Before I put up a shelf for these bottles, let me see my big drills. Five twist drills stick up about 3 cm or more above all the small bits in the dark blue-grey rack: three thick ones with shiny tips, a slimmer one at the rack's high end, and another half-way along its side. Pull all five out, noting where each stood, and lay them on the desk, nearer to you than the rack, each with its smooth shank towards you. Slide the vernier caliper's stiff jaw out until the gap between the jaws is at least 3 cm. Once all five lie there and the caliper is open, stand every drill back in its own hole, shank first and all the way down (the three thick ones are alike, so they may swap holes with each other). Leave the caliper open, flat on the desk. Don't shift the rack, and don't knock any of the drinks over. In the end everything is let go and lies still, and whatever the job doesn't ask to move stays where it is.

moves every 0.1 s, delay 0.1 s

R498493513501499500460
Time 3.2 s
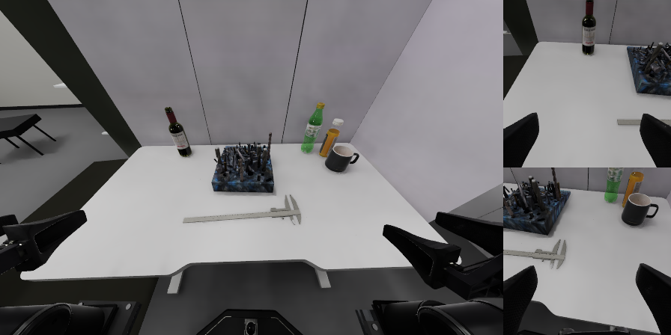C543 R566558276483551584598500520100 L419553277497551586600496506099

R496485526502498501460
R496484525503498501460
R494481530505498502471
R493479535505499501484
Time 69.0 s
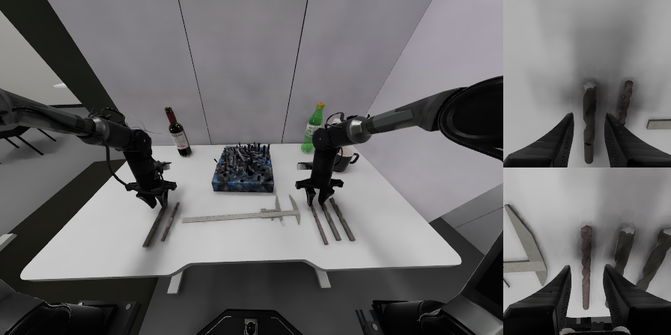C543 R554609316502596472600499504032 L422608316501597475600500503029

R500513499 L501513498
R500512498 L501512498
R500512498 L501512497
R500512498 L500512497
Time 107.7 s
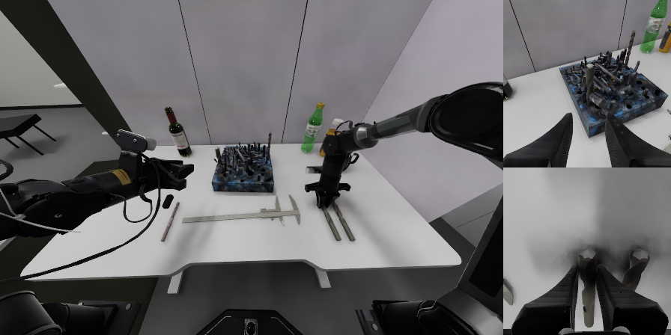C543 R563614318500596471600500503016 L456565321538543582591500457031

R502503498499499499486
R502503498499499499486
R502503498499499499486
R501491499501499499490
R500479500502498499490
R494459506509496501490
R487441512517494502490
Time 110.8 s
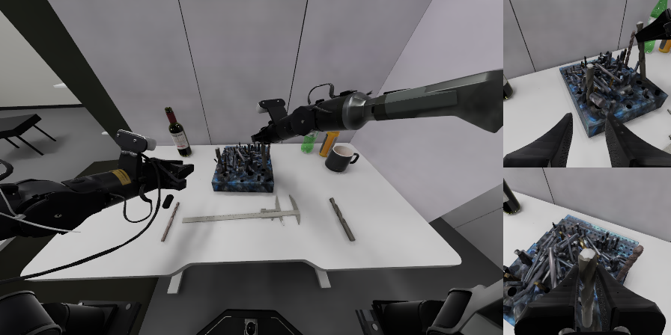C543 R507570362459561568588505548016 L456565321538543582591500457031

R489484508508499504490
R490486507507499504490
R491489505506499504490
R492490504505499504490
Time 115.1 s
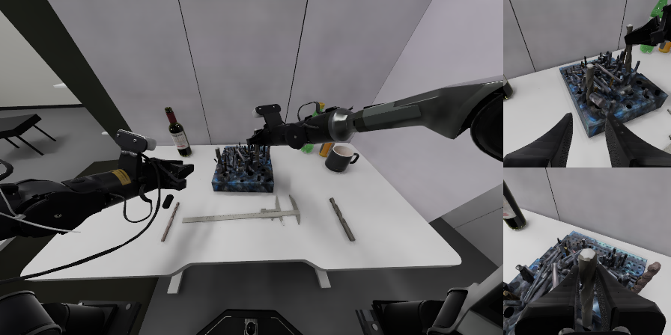C543 R504571365455549575587505549016 L456565321538543582591500457031

R503516494502500500490
R503515492503499501490
R503514491505499501490
R504513491506499502490
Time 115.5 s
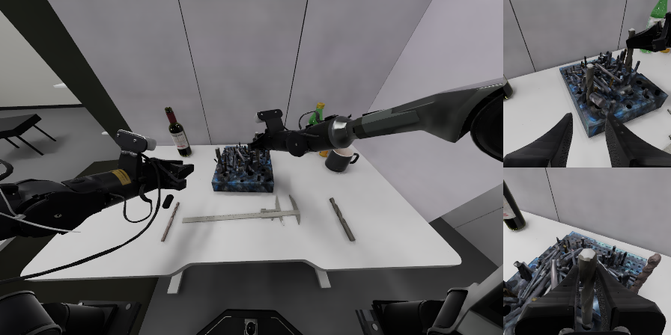C543 R505573363454544577587504550016 L456565321538543582591500457031

R504512491507499502490
R503512491507499502490
R503514491507499502490
R503517492506499501490
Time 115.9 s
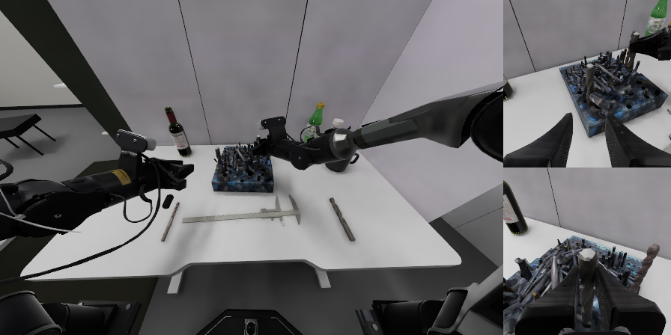C543 R505575361452535580586503550016 L456565321538543582591500457031

R502517494504499500490
R502517496
R501516496501499499490
R502517497
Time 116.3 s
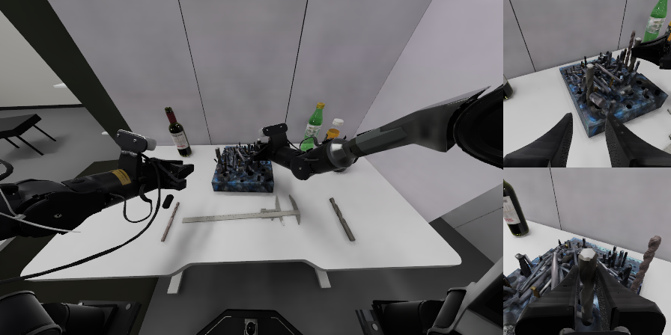C543 R506577360451531581586502551016 L456565321538543582591500457031

R502518496501499500490
R502519496
R501516497
R501512497
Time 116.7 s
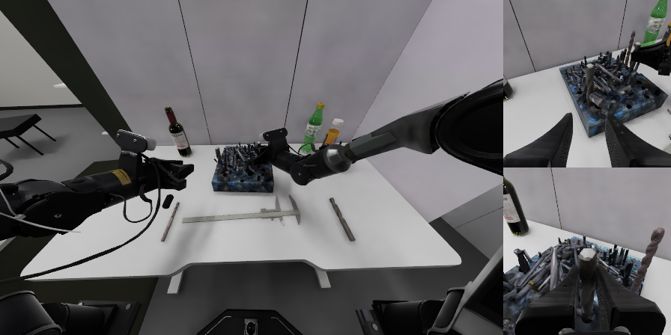C543 R506580359450529582586502551016 L456565321538543582591500457031

R501510497
R501510497
R501510497
R501510497
R501509498
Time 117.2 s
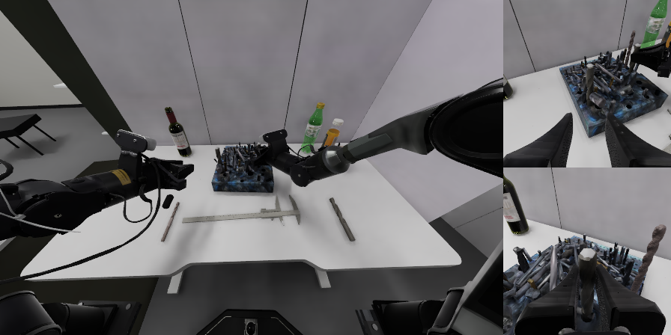C543 R506581359450529582586501552016 L456565321538543582591500457031

R501506498
R501504498
R501502499
hold
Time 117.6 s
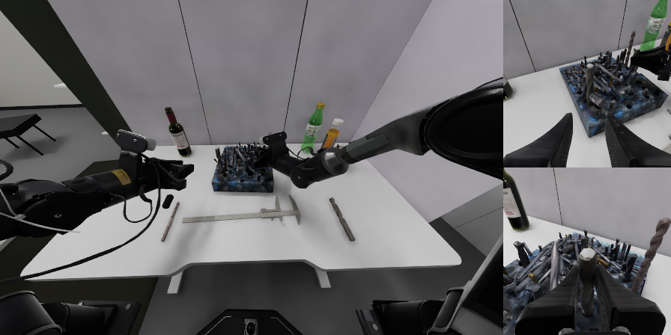C543 R506582359450530581585501552016 L456565321538543582591500457031

hold
R501501500500501500518
R501501500500501500518
R501501500500500500513
R501503499
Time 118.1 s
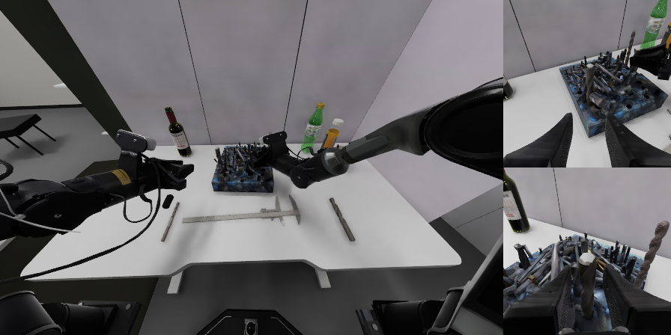C543 R506581359450528582585501552032 L456565321538543582591500457031

R501504499
R501504499
R501504499
R510501488498501498500
R519498477497501498500
R517497480
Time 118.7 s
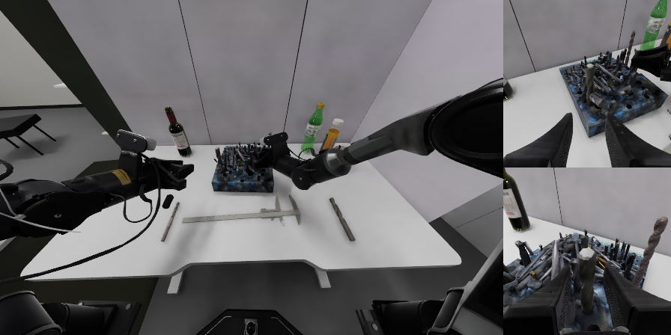C543 R508582355450531581585501552032 L456565321538543582591500457031

R521498480493502496500
R527500478488503493500
R523502482488502493500
R525505482486503492500
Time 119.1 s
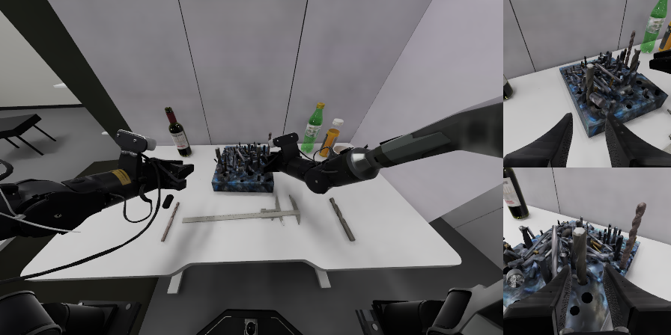C543 R515581348454541579587501550032 L456565321538543582591500457031

R528507480483504490500
R532510478480504489500
R534512478478504488500
R534513479478505489500
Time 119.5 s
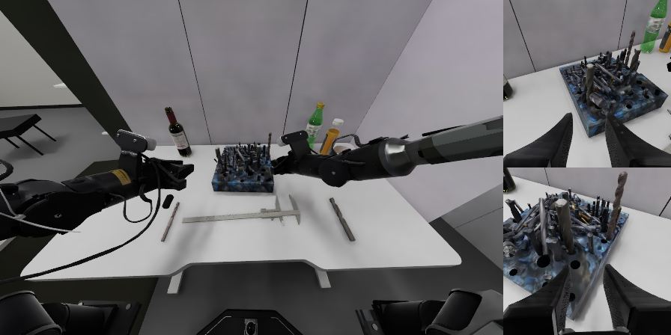C543 R525583341463561570589501546032 L456565321538543582591500457031

R532510481479505489500
R530507484480505490500
R530506485480505490500
R530507486479505491500
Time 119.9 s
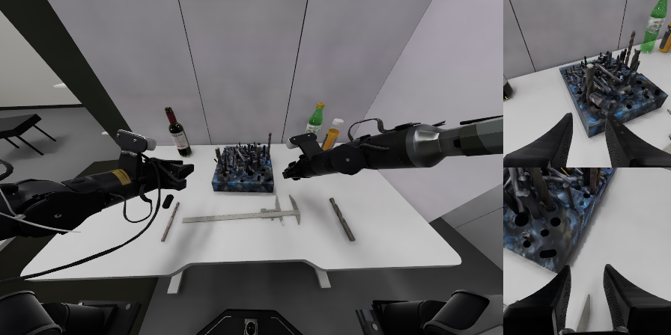C543 R536587335475580555592501540032 L456565321538543582591500457031

R529507486479505491500
R528508486479506491500
R528510485478506492500
R530512485477507492500
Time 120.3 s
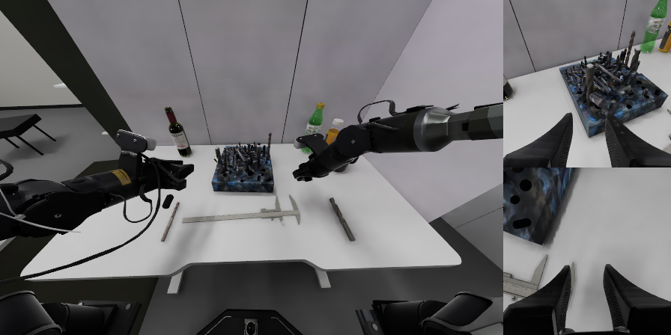C543 R545589330486592536594501534032 L456565321538543582591500457031

R531512485477507492500
R530512485477508493500
R531512485478508493500
R532513485478508494500
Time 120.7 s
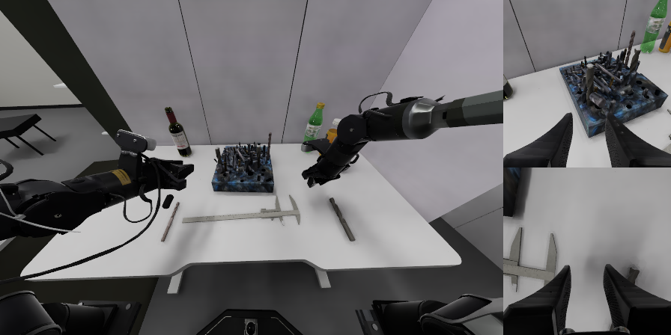C543 R555593325496599513597501525032 L456565321538543582591500457031

R532513485477509494500
R531512485478509495500
R528510486481508496500
R524508488484507497500
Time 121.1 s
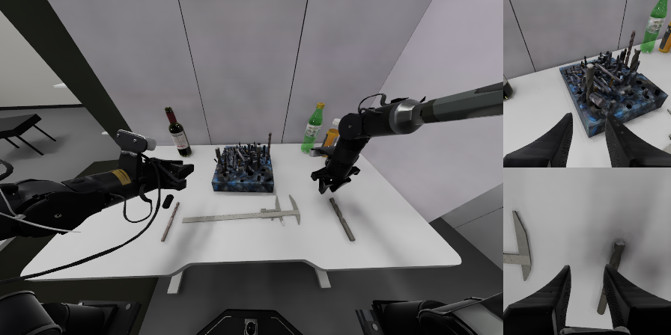C543 R564597321501600491599501515032 L456565321538543582591500457031

R520507491488506498500
R516506493490505499500
R514504494492504499500
R511503495493503499500
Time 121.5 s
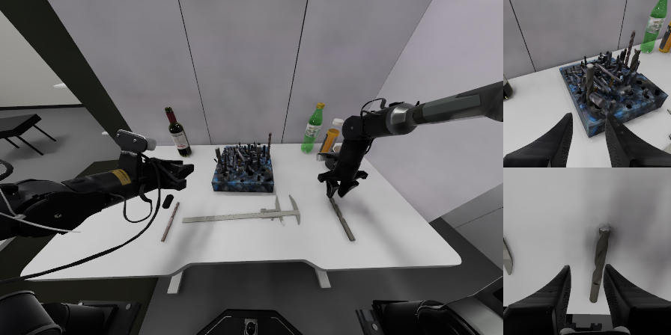C543 R570600319501598480600501508032 L456565321538543582591500457031

R510503495493503499500
R509503496493503499500
R510503496494503499500
R509502496494502499500
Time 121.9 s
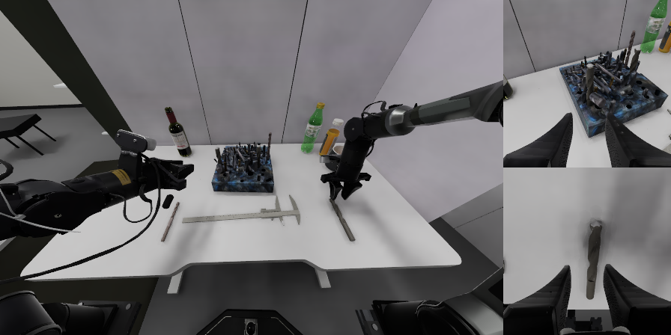C543 R572601318500597475600501505032 L456565321538543582591500457031

R507501497496501499500
R504500497497500499500
R503499498
R502499498
